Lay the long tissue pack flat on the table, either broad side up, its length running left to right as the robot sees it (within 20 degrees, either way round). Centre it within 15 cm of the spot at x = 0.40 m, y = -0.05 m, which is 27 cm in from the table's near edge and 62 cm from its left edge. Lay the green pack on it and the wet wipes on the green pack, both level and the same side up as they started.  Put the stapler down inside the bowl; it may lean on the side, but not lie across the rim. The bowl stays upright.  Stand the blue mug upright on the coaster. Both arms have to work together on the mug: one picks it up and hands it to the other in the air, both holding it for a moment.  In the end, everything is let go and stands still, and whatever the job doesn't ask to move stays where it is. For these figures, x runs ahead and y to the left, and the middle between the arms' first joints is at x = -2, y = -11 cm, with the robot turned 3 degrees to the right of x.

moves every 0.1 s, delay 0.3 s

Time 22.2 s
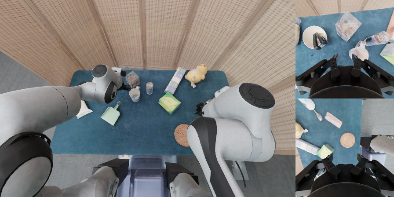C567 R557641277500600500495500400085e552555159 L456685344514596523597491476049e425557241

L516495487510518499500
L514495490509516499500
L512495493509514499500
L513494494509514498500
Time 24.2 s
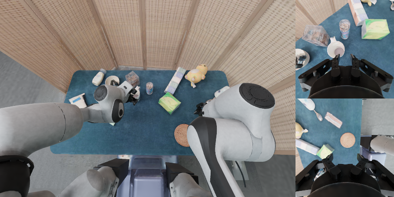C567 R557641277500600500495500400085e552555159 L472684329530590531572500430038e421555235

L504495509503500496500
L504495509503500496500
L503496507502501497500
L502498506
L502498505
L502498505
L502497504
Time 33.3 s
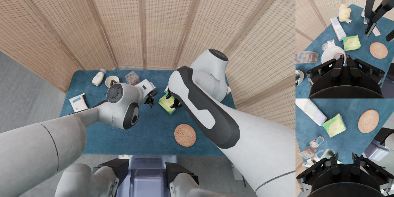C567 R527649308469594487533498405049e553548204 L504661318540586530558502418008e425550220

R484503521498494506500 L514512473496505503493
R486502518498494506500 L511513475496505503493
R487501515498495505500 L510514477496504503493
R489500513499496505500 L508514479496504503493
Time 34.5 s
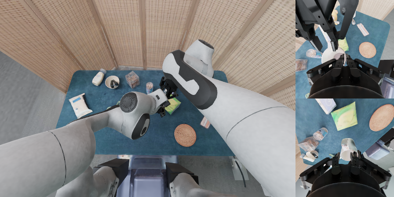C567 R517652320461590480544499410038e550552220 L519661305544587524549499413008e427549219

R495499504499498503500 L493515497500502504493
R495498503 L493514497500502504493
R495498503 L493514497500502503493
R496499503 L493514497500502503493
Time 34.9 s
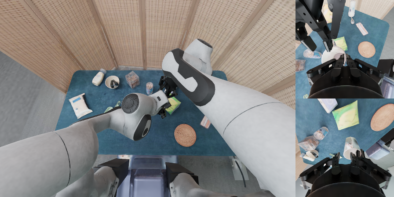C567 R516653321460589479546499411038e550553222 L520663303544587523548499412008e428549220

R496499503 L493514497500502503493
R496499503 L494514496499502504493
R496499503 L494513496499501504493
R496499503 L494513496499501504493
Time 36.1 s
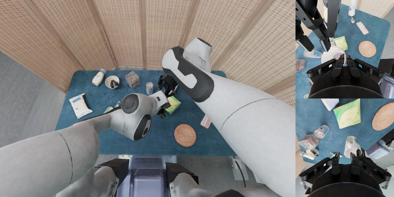C567 R515652322458588478547500412038e550553224 L519665304543588523548500412008e429549220

L500501498
L500500498
hold
hold
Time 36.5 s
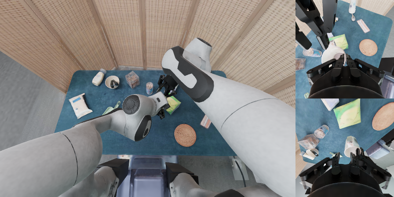C567 R515652322458588478547500412038e550553224 L518666303541588523547500412008e431549219

hold
hold
hold
hold
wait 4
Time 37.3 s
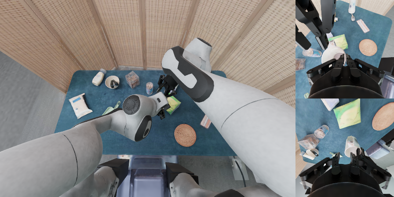C567 R515652322458588478547500412038e550553224 L518666303541588522547500412008e431549219

hold
hold
R499503498
R497507498
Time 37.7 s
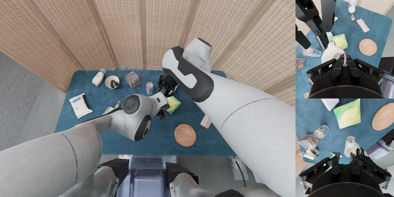C567 R515652322458588478547500412038e550553224 L518666303541589522547500412008e431549219

R495511497
R494516496
R492522496
R491526496
R493523499
R493523499
R493521500
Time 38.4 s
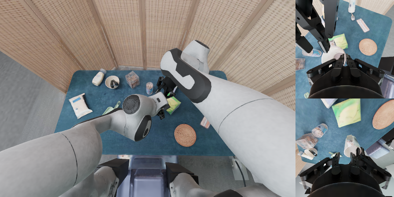C567 R513655320458588476547499412038e549553224 L518666303541589522547500412008e431549219

R493520500
R493519500
R495515501
R495514501
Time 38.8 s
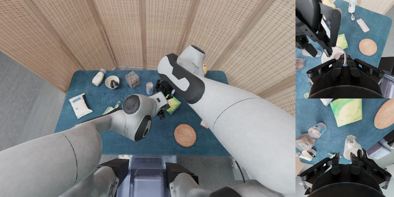C567 R511659319458587476547498412038e548554225 L518666303541589522547500412008e431549219

R495514501
R495515501
R494516501
R495514501
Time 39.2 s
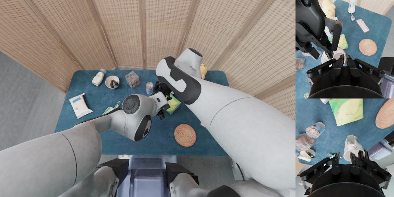C567 R510662318458587476547498412038e548554226 L518666303541588522547500412008e431549219

R496512502
R498509502
R498508503
R498507503
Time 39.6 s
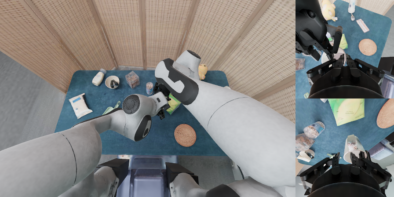C567 R509664318458587476547498412038e548554226 L518666303541588522547500412008e431549219

R498507503
R498507503
R498507503
R499506502
R500505501
R501503500
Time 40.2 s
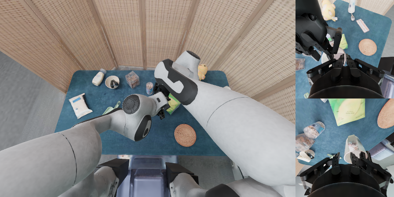C567 R509665318458588477547499412038e547554227 L518666303541588522547500412008e431549219

R502501501
R502500501
hold
hold
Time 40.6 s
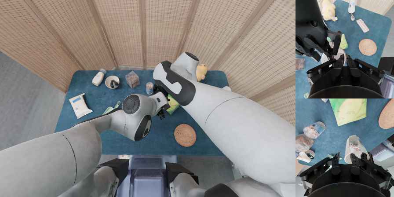C567 R508666318458588477547500412038e547555227 L518666303541588522547500412008e431549219

hold
hold
hold
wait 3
R499500500500500500462
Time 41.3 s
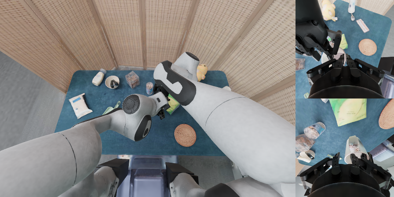C567 R509666318458588478547500412038e547555227 L518666303541588522547500412008e431549219

R499500500500500500462
R500500500500500499464
R500500500500500499473
R501500500500500499482
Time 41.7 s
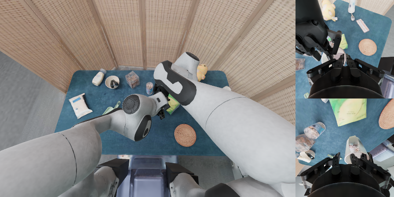C567 R508666318458588478547500412027e547555227 L518666303541588522547500412008e431549219

R501500501500501499490 L502500499
R502500501500501499491 L502500498
R502500501500501499492 L502500498
R502500501500501499492 L502500498
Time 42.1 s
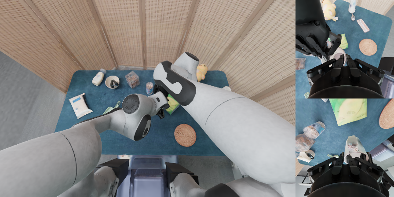C567 R508666318458588478547500412009e547555227 L518666303541588522547500412008e431549219

L502500498
L502500498
L502500498
L502500498
L502500498
L502500498
L502500498
L502500498
L502500498
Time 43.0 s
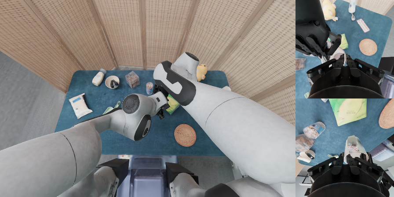C567 R508666318458588478546499411009e547555227 L518666303541589522547500412008e431549219

L502500498
L502500498
L502500498
L502500498500501499528
L502500499500501499528
L501500499500500499526
R500499500500499500493 L498500501500499499517
R500499499500499500493 L495500504500498499508
R500499498500499500493 L494500506
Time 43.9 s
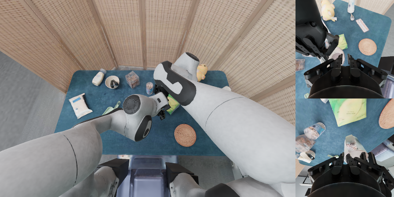C567 R509667319458588478546500411007e547555227 L519666302541589521545500411027e431549219

L494500506
L494500506
L494500506
L494500506
L494500505
L495500504
L497500503
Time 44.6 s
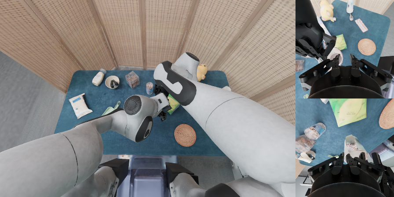C567 R509667319458588479546500411007e547555227 L519666302541589521545500411036e431549219

L498500502
L498500502
L499500501
hold
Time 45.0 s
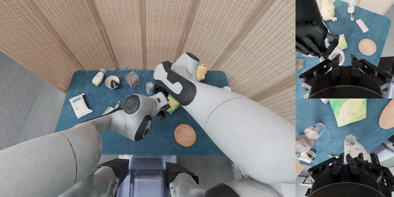C567 R509667319458588479546500411007e547555227 L518666302542588521546500411036e431549220

L499500501
hold
L499500501
hold
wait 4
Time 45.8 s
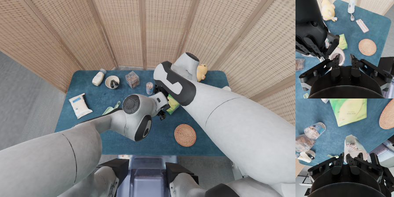C567 R508667318458588478546500411007e547554227 L518666302542588521547499412036e431549220

hold
hold
hold
hold
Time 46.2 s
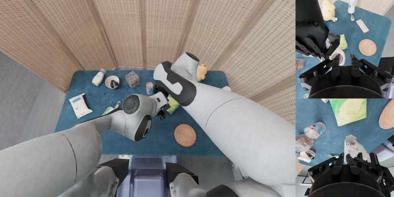C567 R508666318458588478547500412007e547554226 L518666303542588522547500412036e430549219

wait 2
L494491497
L489481495
L483468492
L478460488
L478461486497499499500
L469466488497499499500
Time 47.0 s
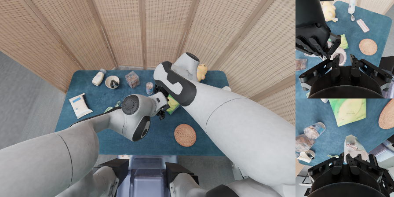C567 R509666318458588478547500412007e547554226 L517663303541588524546503411036e426549218

L461473489497499500500
L458481491497499501500
R504498497 L453489493497499501500
R509495493 L451496495497499502500
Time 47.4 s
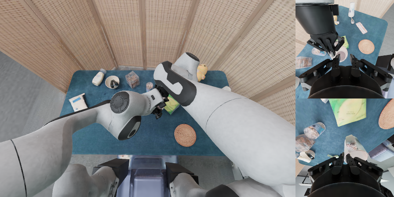C567 R509666318458588478547500412007e548554226 L511653302543587524546502411036e414550213

R513493490 L452501497497499502500
R520496483 L450504499498500502500
R526499477 L449505501
R529503474 L450505501
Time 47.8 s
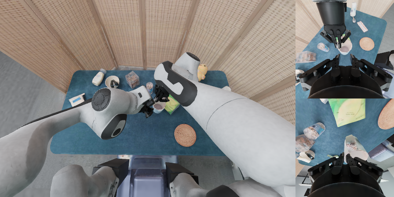C567 R510666317459588478546500411007e548554225 L497649302543587524547501412036e401552206

R532506472 L449505501
R533508471 L449504502
R532508472 L450504502
R532509473 L450504502
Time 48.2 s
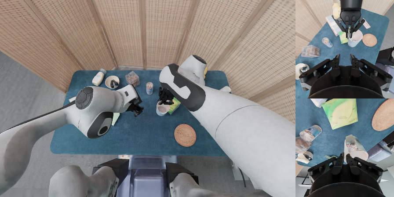C567 R517666311459588477546499411007e550552221 L483651305543587524548501412036e394555202

R532510474 L449505502
R531510476 L450505501
R532511476503500500493 L449505502498501502500
R533512476503500500493 L449505502498501502500
